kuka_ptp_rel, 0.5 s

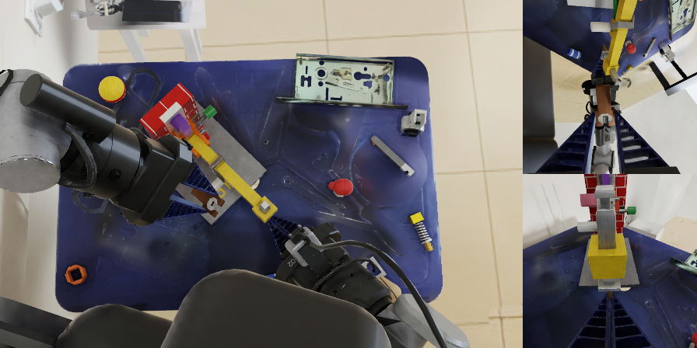R joints -12 -48 62 -112 3 7 -62, 258 17 105, 44 81 -39, 88 -48 0, 5. L joints -16 68 -6 -139 96 74 -32, 239 107 292, 4 -60 -80, 92 -29 26, 26. Camera 138 -1 1166, 18 5 -98, 28 -96 0

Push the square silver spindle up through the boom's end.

R: PTP_REL {A1 -0.43, A2 -1.44, A3 -0.08, A4 -3.32, A5 -0.63, A6 2.27, A7 0.39}
R: GRIP(0.0)
L: GRIP(0.0)
